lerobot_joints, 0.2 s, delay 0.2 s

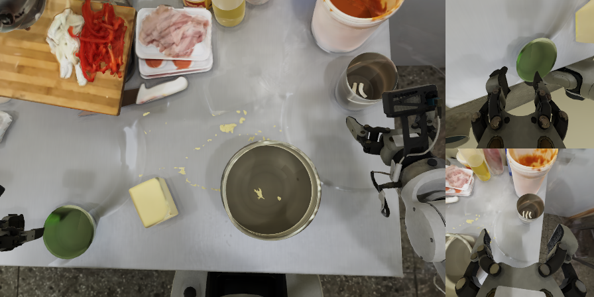R joints -69 -48 84 -136 -55 24 80, 451 -240 227, 80 13 -59, 17 -98 2, 121. L joints 141 -32 -146 -103 -5 -23 -84, 211 501 91, 13 -35 -93, -13 -93 34, 49. Camera 299 5 855, 13 7 -99, 1 -100 -7
{"right_j1.pos": -68.7, "right_j2.pos": -48.4, "right_j3.pos": 83.8, "right_j4.pos": -135.9, "right_j5.pos": -55.3, "right_j6.pos": 24.1, "right_j7.pos": 80.3, "right_grip.pos": 100, "left_j1.pos": 140.6, "left_j2.pos": -32.4, "left_j3.pos": -146.0, "left_j4.pos": -102.9, "left_j5.pos": -4.8, "left_j6.pos": -23.0, "left_j7.pos": -84.3, "left_grip.pos": 41}

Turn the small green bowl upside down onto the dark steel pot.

{"right_j1.pos": -68.7, "right_j2.pos": -48.4, "right_j3.pos": 83.8, "right_j4.pos": -135.9, "right_j5.pos": -55.3, "right_j6.pos": 24.1, "right_j7.pos": 80.3, "right_grip.pos": 100, "left_j1.pos": 146.2, "left_j2.pos": -30.5, "left_j3.pos": -143.0, "left_j4.pos": -103.1, "left_j5.pos": -3.6, "left_j6.pos": -23.3, "left_j7.pos": -75.4, "left_grip.pos": 40}
